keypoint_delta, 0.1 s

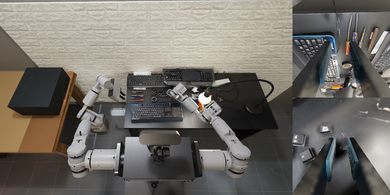R 278 1268 711, 30 87 40, 80 0 -60, 16. L -210 1145 653, 38 92 6, 2 -8 100, 26. Camera 1283, -2 87 49, 100 2 0

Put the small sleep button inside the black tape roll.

R497482499503500497496501502 L500500500500500496500500504
